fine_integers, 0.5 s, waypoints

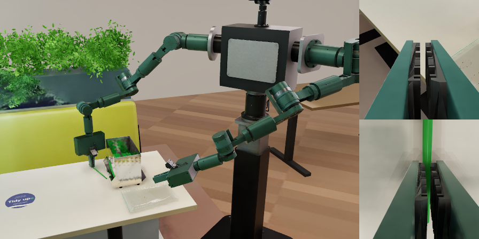R 445 -683 18, 0 0 -100, 96 -27 0, 5. L 625 -88 210, 30 -84 -45, -94 -34 0, 5. Base. Camera 1566 704 896, -76 -55 -34, -59 81 0
44545,-68274,1814,-24979,-19041,-51,467,62531,-8788,20975,18420,-12988,11406,455,0,0,0

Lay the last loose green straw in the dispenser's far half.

45899,-69205,9718,-26083,-17411,-70,70,62528,-8799,20976,18430,-12978,11387,337,0,0,0
